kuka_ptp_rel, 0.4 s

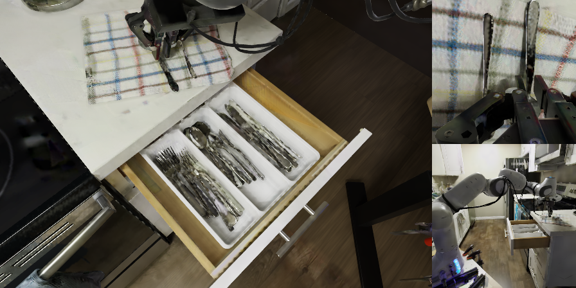R joints -15 57 -7 -52 13 123 37, 812 -256 30, 27 1 -96, 84 49 24, 16. Camera 685 143 429, 2 -45 -89, -100 -5 0

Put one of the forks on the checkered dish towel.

PTP_REL {A1 1.87, A2 -5.13, A3 -0.71, A4 -6.27, A5 -0.84, A6 0.41, A7 0.58}
GRIP(34.0)
